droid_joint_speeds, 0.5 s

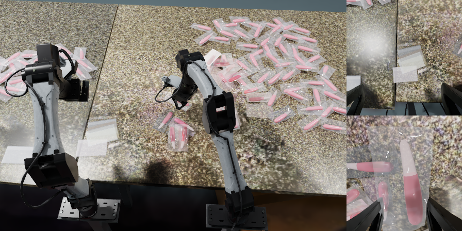R joints 22 145 139 -83 -10 -39, 446 -50 70, -4 18 -98, 87 -48 -13, 55. L joints 14 78 98 -84 5 11, 278 312 305, 46 1 -89, 2 -100 0, 98. Camera -357 -56 1102, 58 3 -81, 5 -100 0

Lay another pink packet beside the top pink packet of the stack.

[-0.08, -0.55, -0.89, 0.43, 0.21, 0.57, 0.50, 0.00, 0.00, 0.00, 0.00, 0.00, 0.00, 0.00]
